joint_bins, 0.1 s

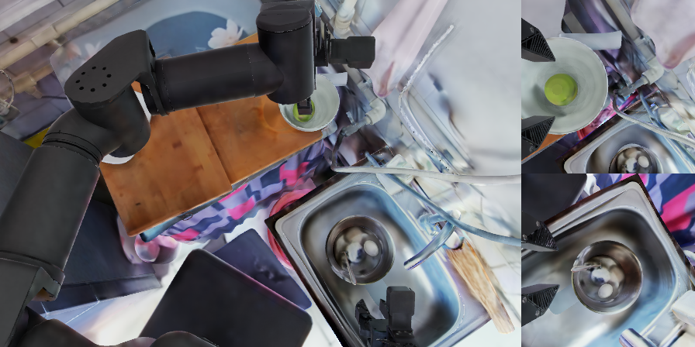R joints 27 -30 6 -133 -3 73 21, 257 -252 -50, 30 17 -94, 50 -87 1, 39. L joints -75 22 -75 -73 15 73 -55, 568 123 114, 8 -15 -99, -88 -47 -1, 64. Camera 215 28 966, 17 10 -98, 52 -86 0

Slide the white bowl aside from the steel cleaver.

128 128 128 128 128 128 128 99 125 129 124 128 138 128 134 159
